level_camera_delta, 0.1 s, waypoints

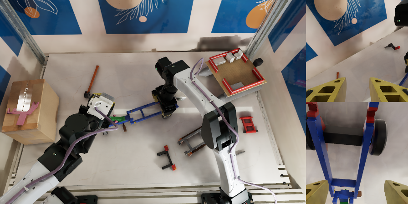R 34 817 422, -27 96 -11, 44 2 -90, 62. L -157 607 344, 25 20 95, 89 35 -31, 24. Camera 905, 0 88 48, 100 0 0

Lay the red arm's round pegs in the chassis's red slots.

R576473489516473496499 L500500500501501500501
